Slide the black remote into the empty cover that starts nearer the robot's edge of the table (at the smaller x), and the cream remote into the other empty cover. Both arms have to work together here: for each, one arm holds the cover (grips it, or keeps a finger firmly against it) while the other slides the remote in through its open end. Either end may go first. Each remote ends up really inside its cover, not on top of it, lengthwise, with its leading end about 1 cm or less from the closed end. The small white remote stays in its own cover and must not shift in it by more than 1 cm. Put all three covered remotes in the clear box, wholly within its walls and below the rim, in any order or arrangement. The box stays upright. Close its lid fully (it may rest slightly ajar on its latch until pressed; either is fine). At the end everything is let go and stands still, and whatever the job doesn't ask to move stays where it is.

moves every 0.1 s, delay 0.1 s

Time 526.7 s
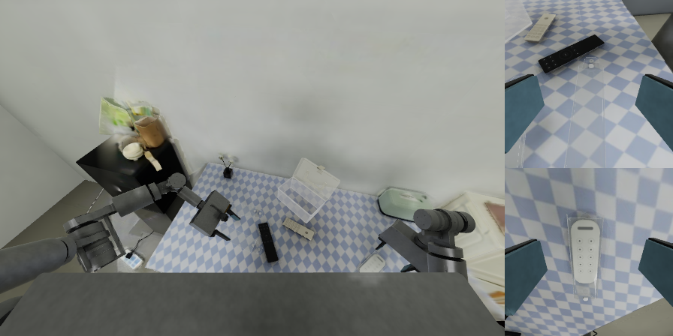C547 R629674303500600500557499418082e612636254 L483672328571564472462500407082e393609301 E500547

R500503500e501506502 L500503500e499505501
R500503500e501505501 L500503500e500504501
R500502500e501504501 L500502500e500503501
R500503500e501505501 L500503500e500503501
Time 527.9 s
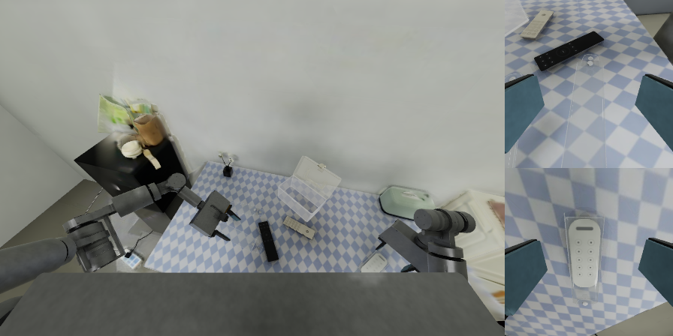C547 R628674297500600499556499417082e610636248 L482672323571564470461500408082e392609298 E500547

Re500501500 Le501500501
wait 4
R496507501 L501506502
R492514502500501501500 L502512503499499500500
R492523501 L503518503
R493529500 L502523503e520511494
R496527498 L502523501e519510493
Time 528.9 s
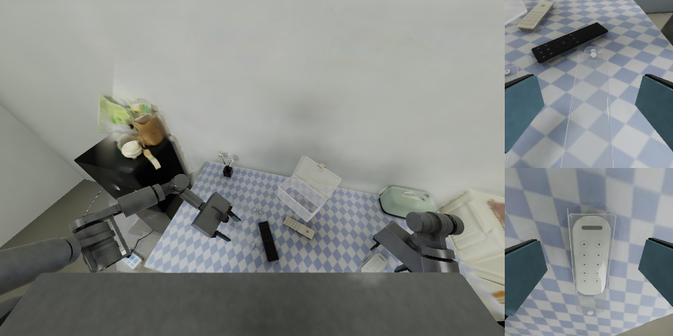C547 R625681299500600500555500416082e608637246 L482678325571565471462500408082e396610298 E500547

R498523498 L503520499
R500516499 L501516499
R500511499 L501513500
R500505500 L501510500
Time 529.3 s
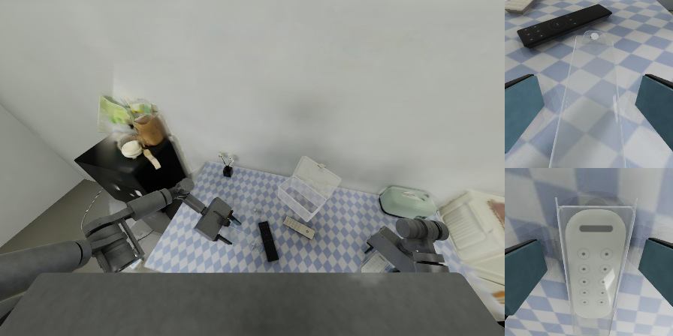C547 R625689298499600500555500417082e607637242 L482686324571564470462499408082e403612297 E500547

L501507500
R500501500501500500463 L500503500500499500462
R500501500501500500463 L500501500500499500462
R500500499500500500477 L500501500500500500477
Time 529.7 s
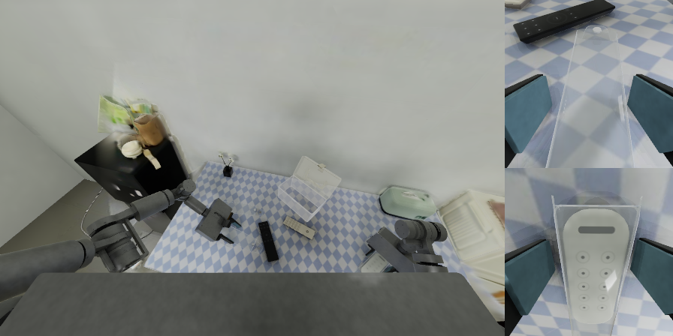C547 R625690298499600500555500417056e606637241 L483687325571564471463500407056e405612297 E500547

R500500500500500500490 L500501500500500500489
R500501500500500500490 L500500500500500501490
R500500500500500500490 L500500500500500500490
hold
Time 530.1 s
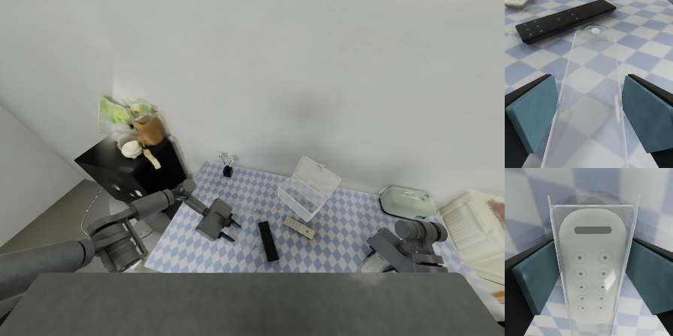C547 R625690298499600500555500417056e606637241 L483687325571564471463500407055e405612297 E500547

hold
hold
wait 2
R496496503499502501490
R493492507499503502490
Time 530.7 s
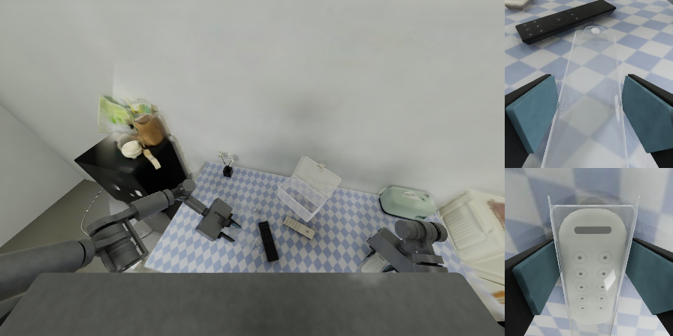C547 R624689298499600499554499416055e606637243 L483688325571564471463500407055e405612297 E500547

R489487513499505504490
R485483515498507505490
R480479522499511505490
R476477526500514505490
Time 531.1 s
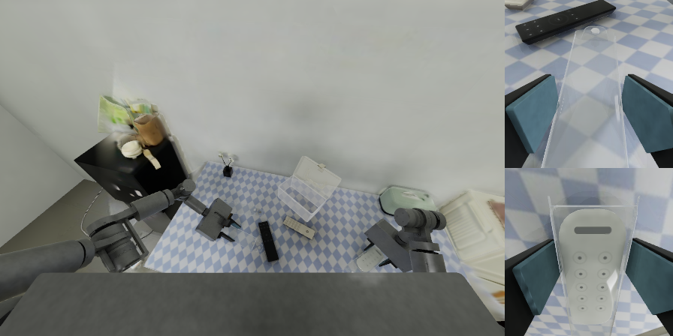C547 R619683303494600497546500411055e604636251 L483688325571564471463500407055e405612297 E500547

R473478529501518504490
R471479531501521502490
R468481533502524501490
R467482535503526501490
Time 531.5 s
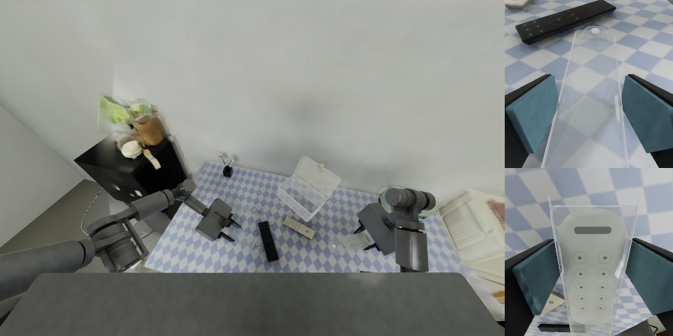C547 R608674315489599501518503402055e594633264 L483688325571564471463500407055e405612297 E500547

R466482535503526501490
R466482534503526500490e479488518
R467482534502526500490e483488516
R469483533502525500490
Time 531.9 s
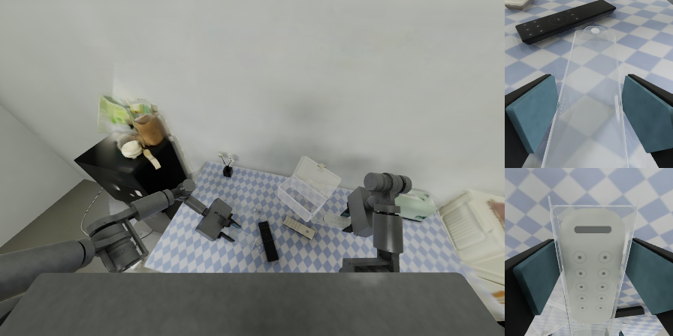C547 R593666331491599509471506405055e581627274 L483688325571564471463500407055e405612297 E500547

R469486532503522500490
R470489530502520500490
R472493527501517500490e493489513
R473496526501515499490e499491512
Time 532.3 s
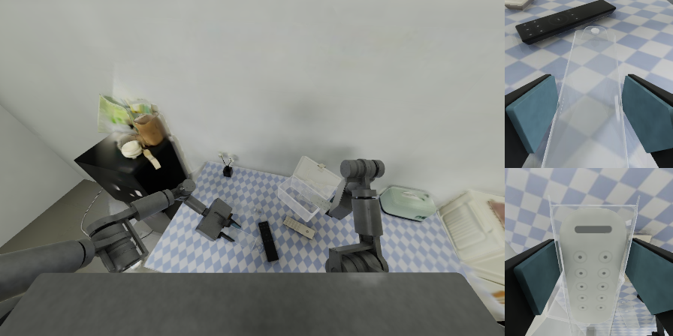C547 R581662343495599514445509417055e573621280 L483688325571564471463500407055e405612297 E500547

R479500524501513498490
R478501524501511499490
R480501521501509500490
R483501518501508500490e504491512
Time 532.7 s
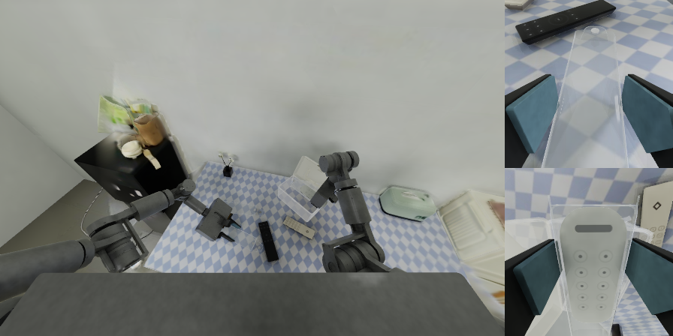C547 R572662353499599516430510429055e572617285 L483688325571564471463500407055e405612297 E500547

R487501513500506499490e507493510
R493500510500504499490
R497500506
hold
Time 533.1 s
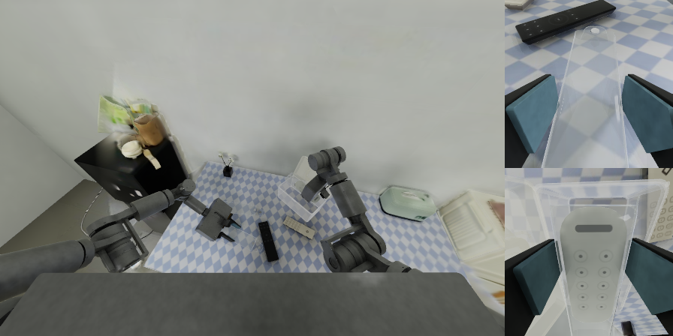C547 R567662359501599516425511435055e573613288 L483688325571564471463500407055e405612297 E500547

hold
hold
R501504500
R501508500501500501490
R502512500502500501490
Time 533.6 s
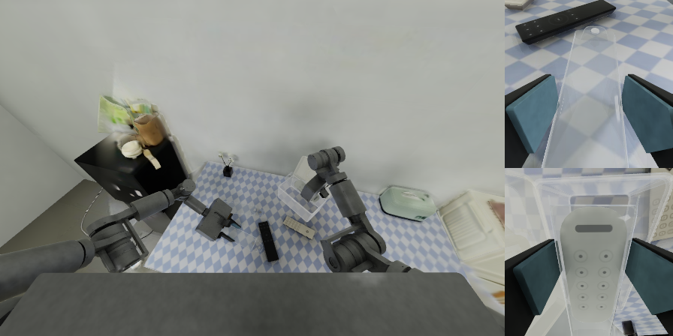C547 R566663359501599517425511435055e573614288 L483688325571564471463500407055e405612297 E500547

R503515500502500501490e517511493
R504514498e520511495
R507511496501500500490
R504509496500501500490
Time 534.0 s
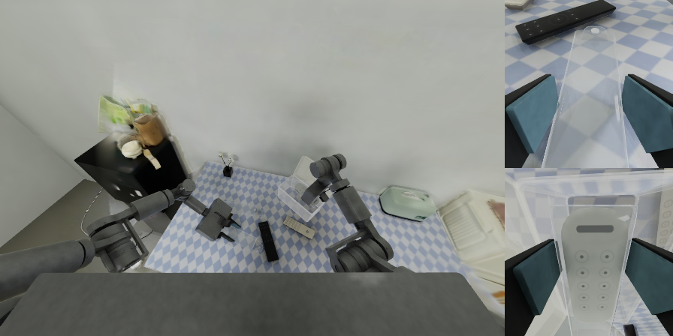C547 R568668359499598519424512436055e578617286 L483688325571564471463500407055e405612297 E500547

R503510496
R501512499498500498490e512501502
R500514500497500498490e514498505
R503513501498500497490
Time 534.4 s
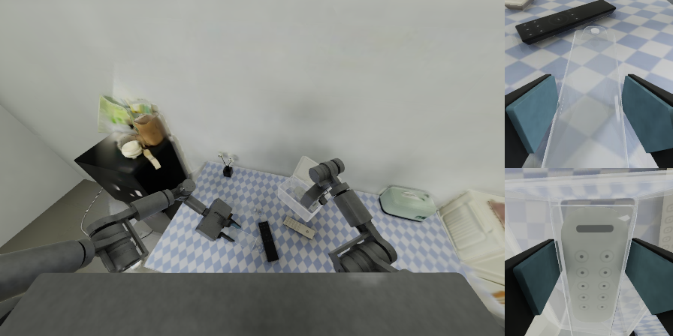C547 R568673357500599517424511436055e580618285 L483688325571564471463500407055e405612297 E500547

R501514500498500497490
R500515500496500497490
R499515501496500497490e503491511
R499513502497500497490e503491510
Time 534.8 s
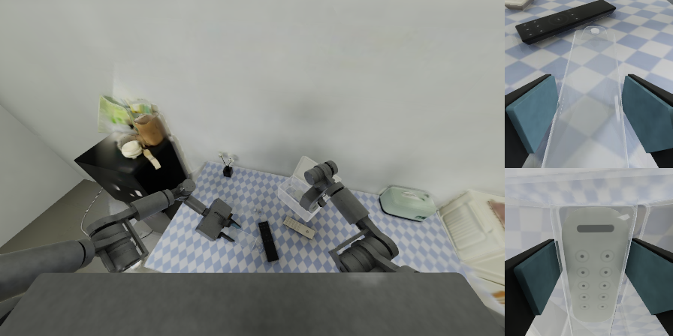C547 R568679358504599513424511435055e581616288 L483688325571564471463500407055e405612297 E500547

R502512501497499496490
R500508501498500498514
R499503500499500499509
hold
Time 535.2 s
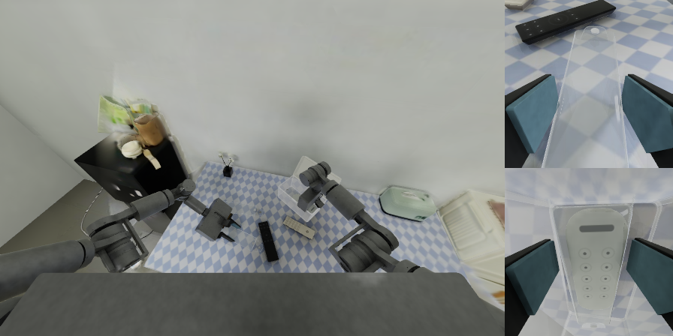C547 R569683358508599509425512435063e581613291 L483688325571564471463500407055e405612297 E500547

Re507499503
Re508499503
R503500501
hold
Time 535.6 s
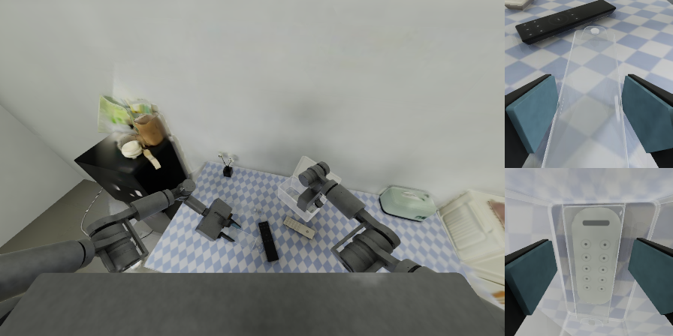C547 R568683358509599509425512435064e582613292 L483688325571564471463500407055e405612297 E500547

hold
hold
hold
hold
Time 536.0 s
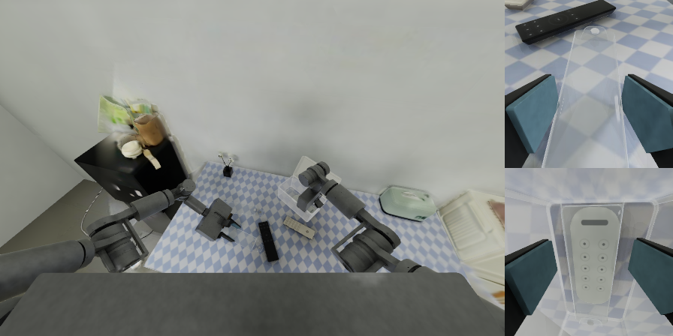C547 R568683358508599509425512435064e582613292 L483688325571564471463500407055e405612297 E500547

hold
hold
R500492500
R500484500
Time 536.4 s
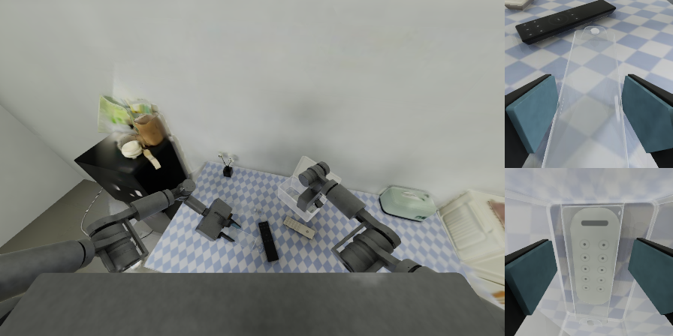C547 R568682358508599509425512434064e583612292 L483688325571564471463500407055e405612297 E500547

R499474500
R498467499
R491470491500503501500
R484475483500505502500e502502498
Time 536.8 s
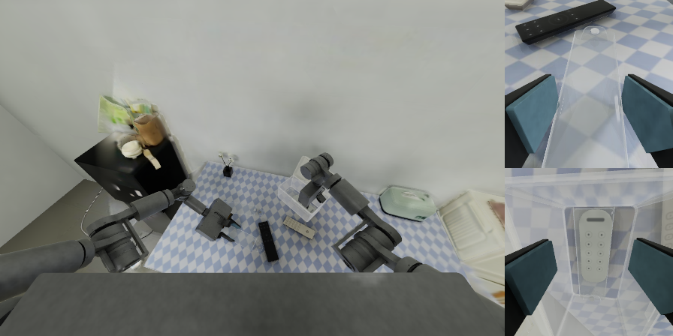C547 R567671357509599509425512435064e583612292 L483688325571564471463500407055e405612297 E500547

R474487471499507502500e497508491
R470497463499509501500
R463503458498509502500
R461506455498510503500
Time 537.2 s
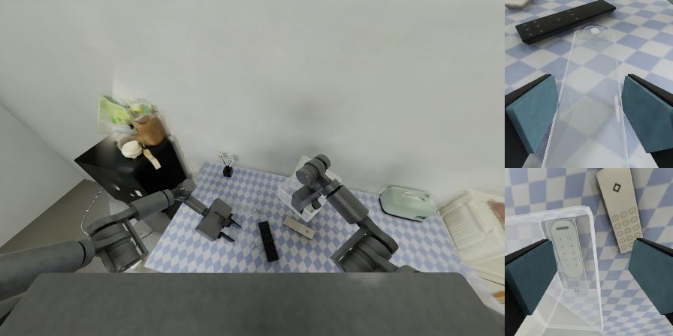C547 R556666344507600506417509446064e580615287 L483688325571564471463500407055e405612297 E500547

R461506455498510503500e485514476
R460506454498510503500e487511477
R462505455498510502505
R461505454498510503505
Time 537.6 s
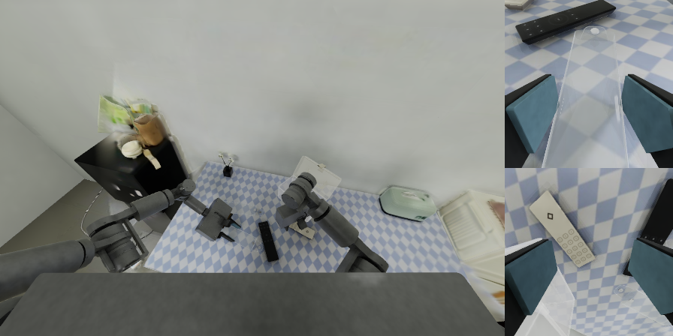C547 R540668325504600503408505460065e572621277 L483688325571564471463500407055e405612297 E500547

R462506456498510503500
R465507458498509502500
R473509467499507501500
R479512474499505501500
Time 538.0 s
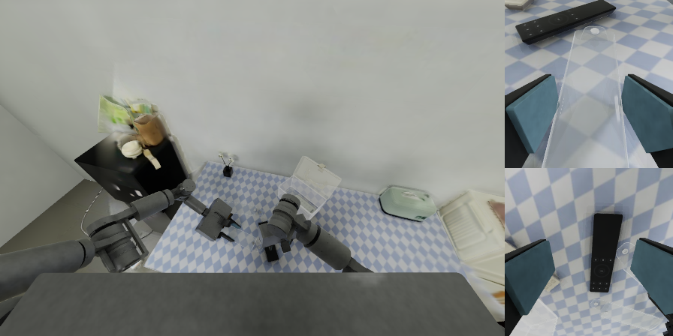C547 R525671307501600500403501474068e567623269 L483688325571564471463500407055e405612297 E500547

R488512485499503501500
R495511493
R499506498e508500507
Re508499509
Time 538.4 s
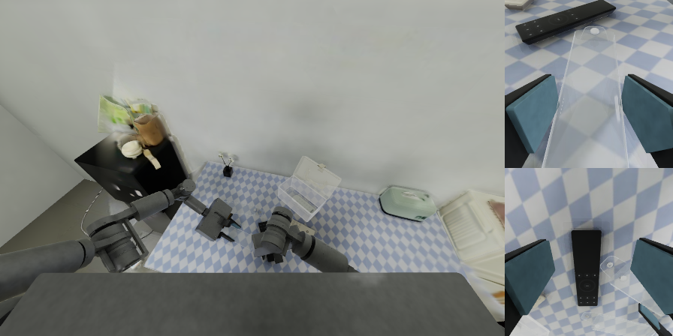C547 R520675301499600499402499478068e567624267 L483688325571564471463500407054e405612297 E500547

R502500502
hold
hold
R500506500
R501512501
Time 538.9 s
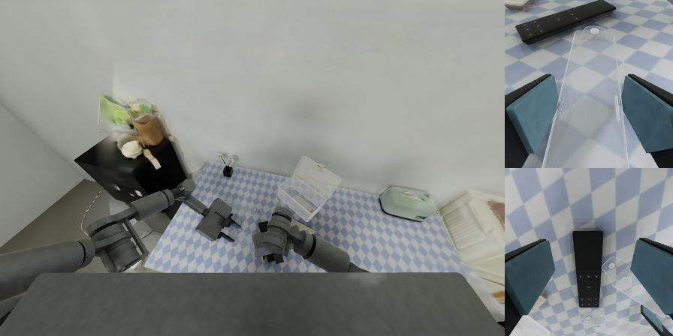C547 R520675302499600499402499478068e569624269 L483688325571564471463500407054e405612297 E500547

R503518501500501500500
R503522501e514502507
R503519500e514500510
R504515502
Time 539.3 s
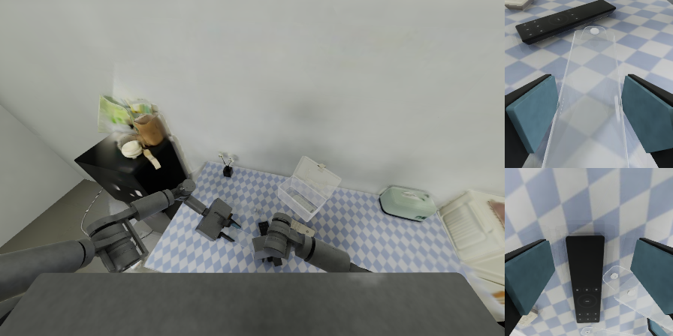C547 R521684302499600499402499479068e572625269 L483688325571564471463500407054e405612297 E500547

R502513500
R500512499
R500511500e507498508
R501511500e508497510
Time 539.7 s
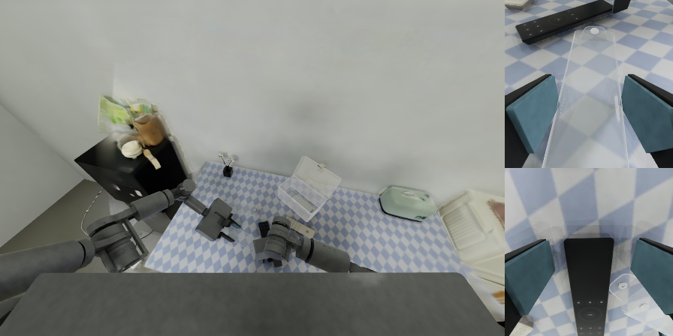C547 R520688302499600499402499479068e574625270 L483688325571564471463500407054e405612297 E500547

R502508502
R501506500
R500503500501500499462
R500501500501500499462e502498504
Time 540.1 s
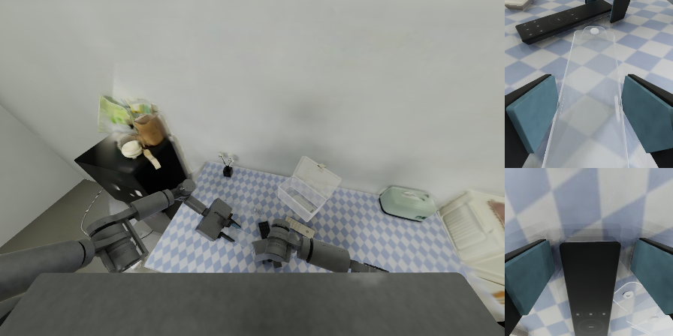C547 R521691302500600500402500479054e576624272 L483688325571564471463500407054e405612297 E500547

R500501499500500500477e503499505
R501501500500499500486
R500500500500500500486
R500500500500500500486
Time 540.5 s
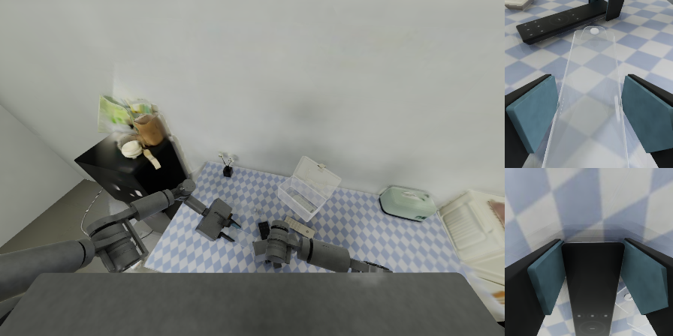C547 R521691302500600500402500479045e577624273 L483688325571564471463500407054e405612297 E500547

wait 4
R500495500
R500489500 L500499500
R505485501500497500490 L504497498500499500490
R511482501500493500490 L508496496500497501490
R525485503500484500490e529498515 L517496491500492500490
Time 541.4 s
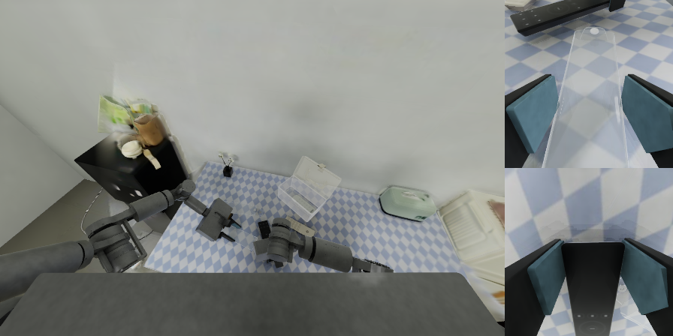C547 R522686302500600500403500475045e579624275 L484687325572564472465499407054e403613295 E500547

R536489504500476500490e540498516 L525497486501488500490
R550495507500469500490 L532500480500486500490
R556499506500463500490 L537501478500484500490e504531461
R561500506501462500490 L530502481500487500490e512530460
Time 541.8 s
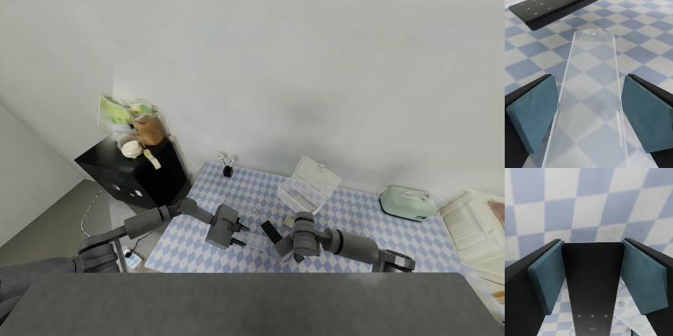C547 R539682303499600499422499438044e596622279 L495686320575565488484500401054e398621286 E500547

R561500506500463500490 L524502485500490498490
R558501506500465499490e552491494 L513504492500495499490
R553503506500467499490e545491490 L503506496500498500490
R537508503500476499490 L500504499e508507487
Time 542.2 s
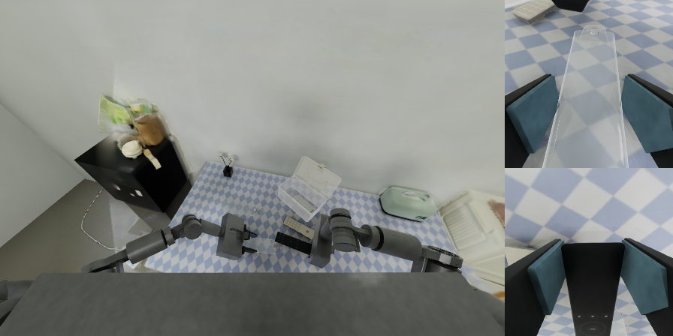C547 R565683306500600499474499403044e620618280 L504687315577564498497500400054e402629274 E500547

R526512503500484499490 L499503499e509507488
R509514501500491500490 L500502499
R500516501
R494512500
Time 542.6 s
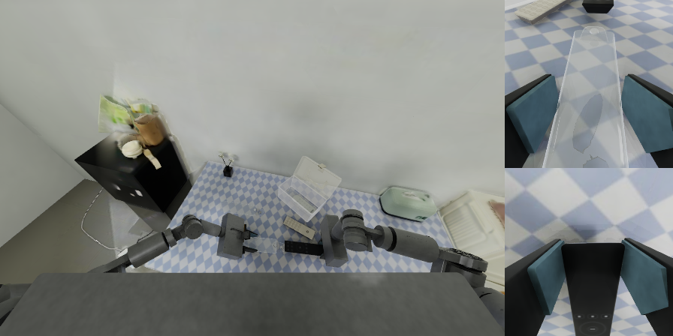C547 R571687307500600499488499401044e627617278 L504688315577564498497500400054e404631272 E500547

R493508500
R491505501
R491502501 Le504502495
R492501501 Le505503495
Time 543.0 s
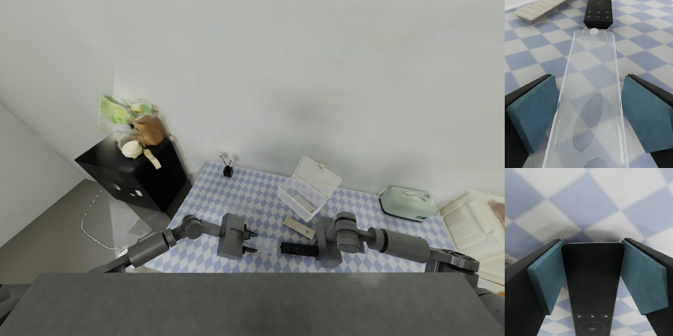C547 R568690307500600499488499401044e624618278 L504688316577564498497500400054e404631272 E500547

R494500501
R497500500
hold
hold
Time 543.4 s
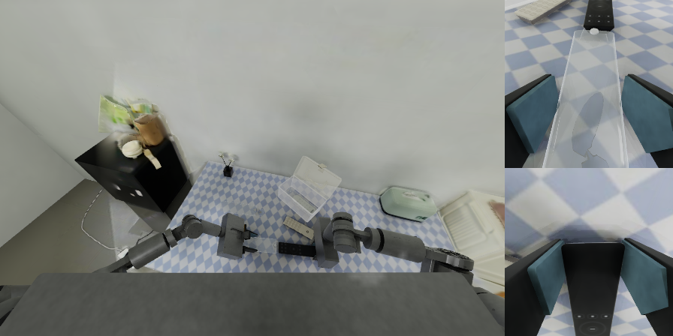C547 R566690307500600499488499401044e622618279 L504688316577564498497500400054e405631271 E500547

hold
R499500502
R498500504500500499490
R495500504
R492500503
R491500502
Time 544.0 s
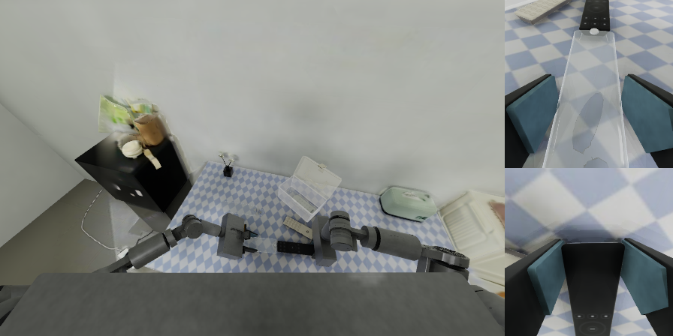C547 R565690309501600500488500401044e620618280 L504688316577564498497500400054e405631271 E500547

R492500501
R496501500
hold
hold
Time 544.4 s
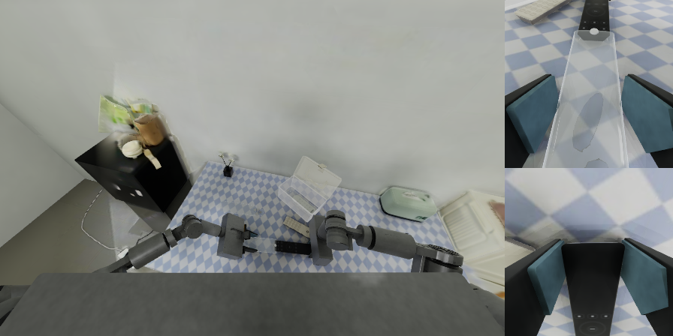C547 R562690309501600500488500401045e618618281 L504688316577564498497500400054e405631271 E500547

hold
R494500500
R488500501
R480500502
R475500503
